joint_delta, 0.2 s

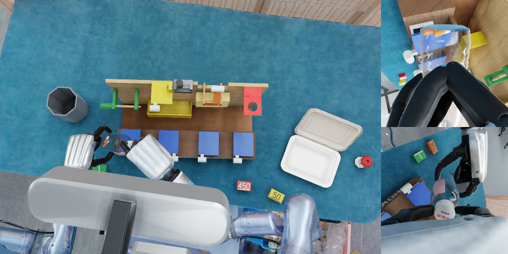R joints 52 -110 17 -100 -84 62 -55, 299 136 233, 10 70 -70, 35 64 69, 29, tips -16 93 116, -34 114 142, -35 76 91, -47 74 74, -60 69 60. L joints -12 -89 3 -118 74 92 31, 310 214 162, 41 -68 -60, 91 23 36, 52, tips 11 89 128, 30 128 149, 31 83 91, 43 85 73, 56 79 58. Camera 228 -37 1107, 17 3 -98, 16 -99 0

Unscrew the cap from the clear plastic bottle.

R527532482549426500579491i500501500 L453592501452451435469489t500500500i500501500
